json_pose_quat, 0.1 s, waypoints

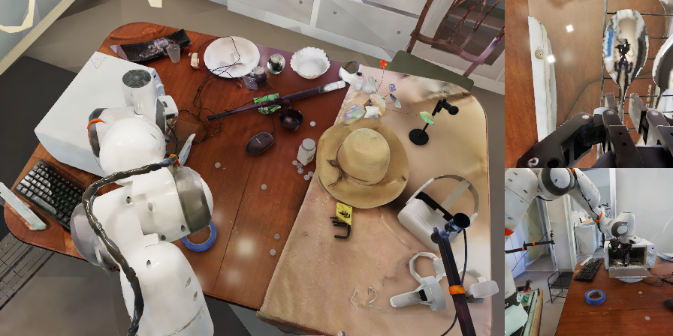R 666 225 94, 3 13 -99, 35 93 13, 16. Camera 49 -91 1114, 46 -1 -89, -1 -100 0
{"arm": {"position": [0.666, 0.225, 0.094], "rotation": [0.004, 0.177, 0.982, 0.067], "gripper": 0.016}}

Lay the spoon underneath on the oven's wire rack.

{"arm": {"position": [0.676, 0.232, 0.088], "rotation": [0.014, 0.188, 0.980, 0.068], "gripper": 0.000}}
